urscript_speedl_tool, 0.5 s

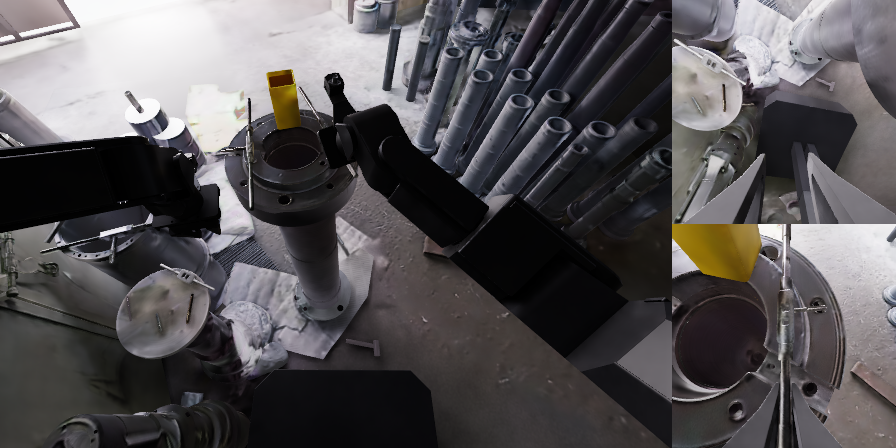R 5 426 418, -25 78 58, 91 -2 42, 9. L -239 490 270, 3 100 1, 98 -3 21, 33. Base. Camera 784, 0 86 50, 100 0 0

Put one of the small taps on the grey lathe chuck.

speedl(in_tool([-0.004, -0.012, -0.015, 0.03, -0.05, 0.02]), a=5) # right
rq_move(179) # right
speedl(in_tool([-0.018, -0.072, 0.129, 0.02, 0.00, 0.10]), a=5) # left
rq_move(168) # left
set_base([0.000, 0.000, 0.000])
